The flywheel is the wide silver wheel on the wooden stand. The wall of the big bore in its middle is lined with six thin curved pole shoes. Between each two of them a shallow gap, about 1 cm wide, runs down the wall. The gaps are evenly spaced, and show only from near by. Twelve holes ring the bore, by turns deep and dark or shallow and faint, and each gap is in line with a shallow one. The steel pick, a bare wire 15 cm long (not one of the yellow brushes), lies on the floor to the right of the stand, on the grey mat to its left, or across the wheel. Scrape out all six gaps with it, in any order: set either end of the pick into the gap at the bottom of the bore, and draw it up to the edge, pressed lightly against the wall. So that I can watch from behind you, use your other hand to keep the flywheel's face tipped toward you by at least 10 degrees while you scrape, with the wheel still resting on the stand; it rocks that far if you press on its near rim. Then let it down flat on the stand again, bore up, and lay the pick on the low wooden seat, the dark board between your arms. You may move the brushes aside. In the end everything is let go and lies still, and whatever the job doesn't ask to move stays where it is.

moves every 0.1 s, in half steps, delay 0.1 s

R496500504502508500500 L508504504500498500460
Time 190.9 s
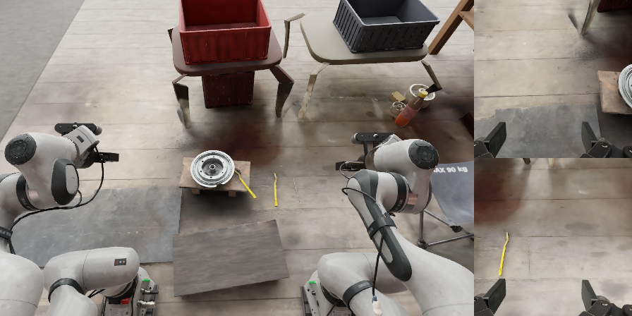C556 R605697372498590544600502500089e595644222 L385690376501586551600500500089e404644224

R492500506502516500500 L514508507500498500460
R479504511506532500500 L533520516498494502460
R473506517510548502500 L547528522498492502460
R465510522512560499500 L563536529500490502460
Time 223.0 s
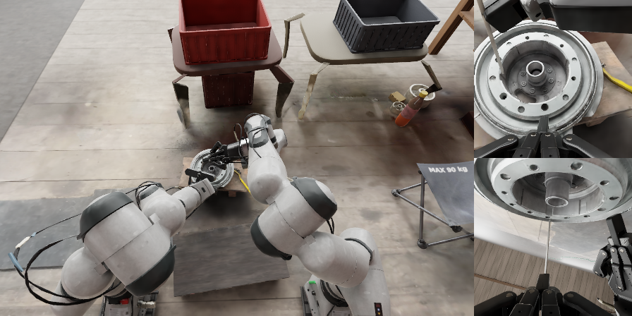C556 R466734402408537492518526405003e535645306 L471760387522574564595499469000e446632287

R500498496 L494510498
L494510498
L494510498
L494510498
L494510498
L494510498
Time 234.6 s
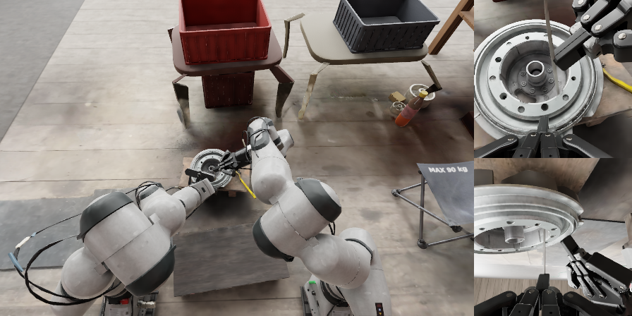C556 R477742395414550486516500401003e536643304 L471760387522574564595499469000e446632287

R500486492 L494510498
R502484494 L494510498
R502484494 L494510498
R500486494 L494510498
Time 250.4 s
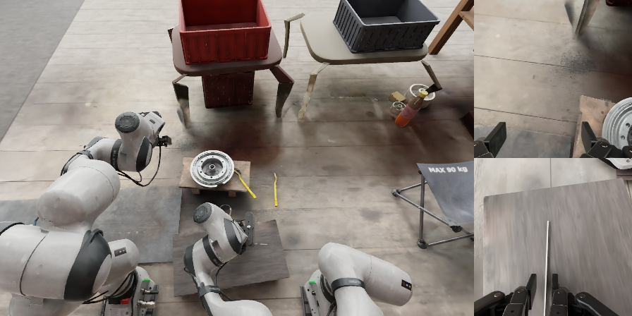C556 R513766323541591500499500400031e544676223 L416721412493591542599500517089e416619275

R500484498500500500540
R496464498500500500540
R494450498500500500540
R486436497498500500540
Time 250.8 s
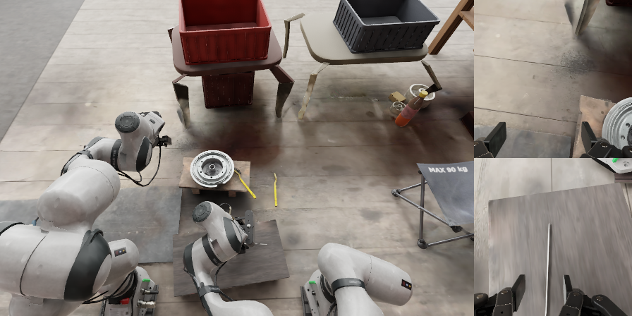C556 R512758324541591500499501400063e545674223 L416721412493591542599500517089e416619275

R484434497498500500531
R482442499500500500522
R486454497500500500513
R492474498
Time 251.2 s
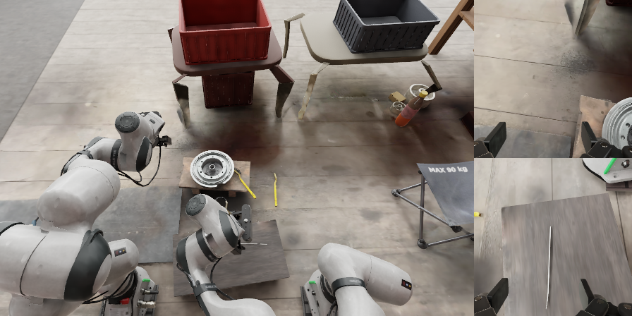C556 R509748324541591501500501400089e545671224 L416721412493591542599500517089e416619275

R494482498
R498492500
R498496500
hold
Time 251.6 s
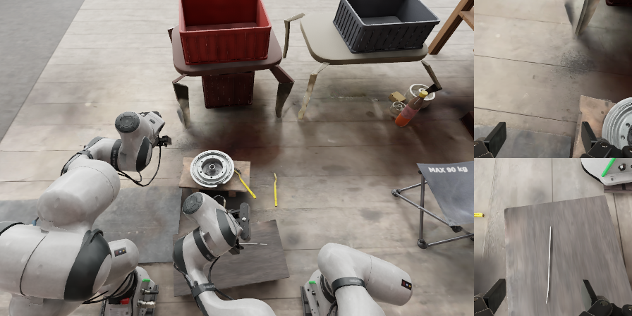C556 R508746323541591500500501400089e546670224 L416721412493591542599500517089e416619275

hold
hold
hold
hold
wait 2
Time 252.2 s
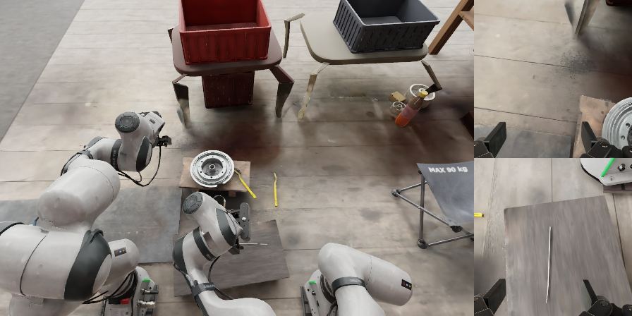C556 R508745323541591500500500400089e545670224 L416721412493591542599500517089e416619275

hold
hold
hold
hold
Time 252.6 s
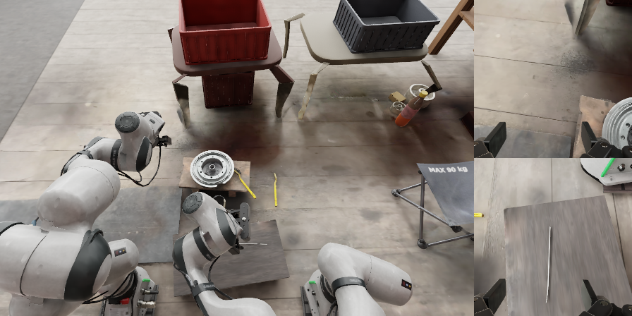C556 R508745323541591500500500400089e545669224 L416721412493591542599500517089e416619275

hold
hold
hold
hold
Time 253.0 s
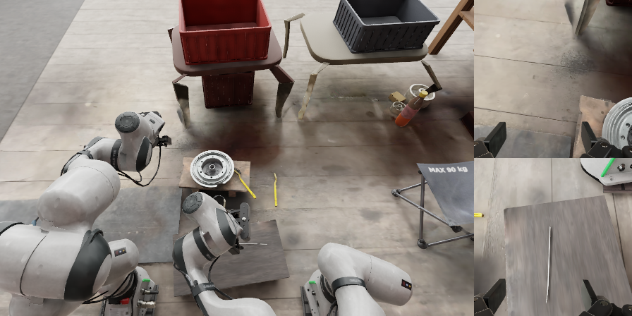C556 R508745323541591500500500400089e545669224 L416721412493591542599500517089e416619275

done
